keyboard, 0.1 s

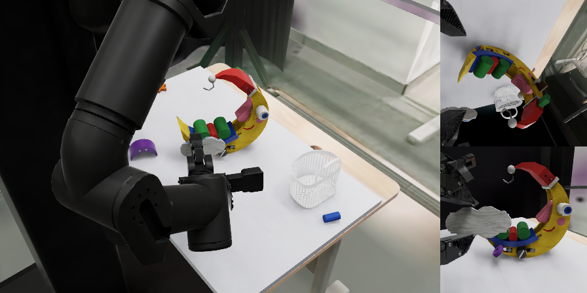R -56 748 798, -13 28 95, 3 96 -28, 49. L -144 722 989, 81 52 -26, 29 -75 -60, 107. Camera 898, 0 68 73, 100 0 0

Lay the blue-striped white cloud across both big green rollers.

R> a12 r6 w7 i4 x43 L> d1 s12 k4 l2
